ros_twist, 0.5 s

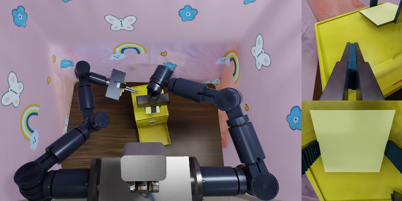R 379 -34 239, 10 1 -99, -10 100 0, 76. L 469 59 239, -16 -90 -39, -96 24 -15, 0. Camera 25 -15 1257, 36 -1 -93, -1 -100 1

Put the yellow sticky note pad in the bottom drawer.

right_twist: {linear: {x: -0.136, y: -0.026, z: 0.045}, angular: {x: 0.00, y: 0.00, z: 0.00}}
right_gripper: {position: 0.070}
left_twist: {linear: {x: 0.000, y: 0.000, z: 0.000}, angular: {x: 0.00, y: 0.00, z: 0.00}}
left_gripper: {position: 0.000}
